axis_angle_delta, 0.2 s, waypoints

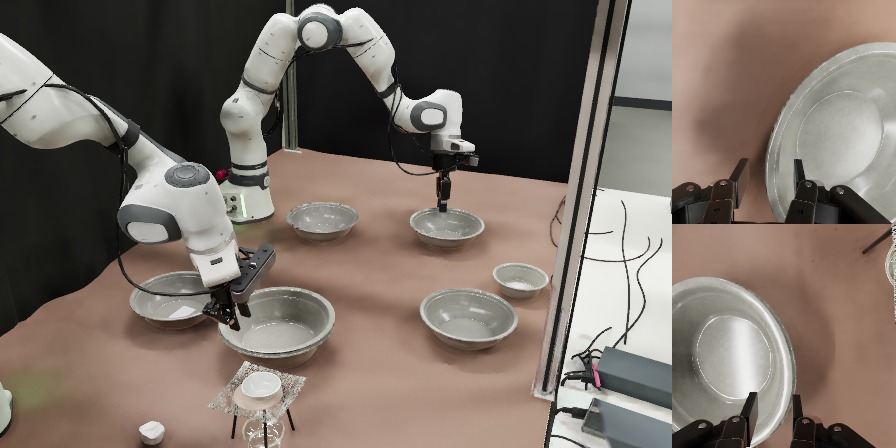R 398 -208 154, 3 29 -96, -11 -95 -29, 31. L 582 681 58, 8 -27 -96, 35 -89 29, 42. Camera 984 -1109 860, -35 83 -43, 92 39 0

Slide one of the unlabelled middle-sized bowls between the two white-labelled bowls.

right position: 0.0 0.0 0.0; rotation: 0.72 0.59 -0.37 0.4
left position: 0.3 -0.2 -0.3; rotation: -0.13 -0.90 0.42 1.6; gripper: 0.1
